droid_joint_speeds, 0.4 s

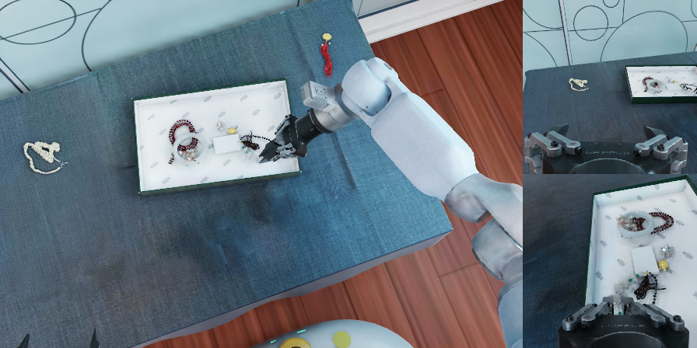R joints -22 66 -9 53 0 -14 -69, 530 -82 24, 1 68 -73, 96 -22 -19, 12. L joints 107 -78 -73 -136 -15 34 41, 302 339 238, 79 -19 -59, -26 -97 -2, 104. Camera 182 46 1187, 26 -9 -96, -34 -94 0

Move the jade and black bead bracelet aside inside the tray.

[0.00, -0.07, 0.02, 0.20, 0.02, -0.15, -0.05, 0.94, 0.00, 0.00, 0.00, 0.00, 0.00, 0.00, 0.00, 0.00]
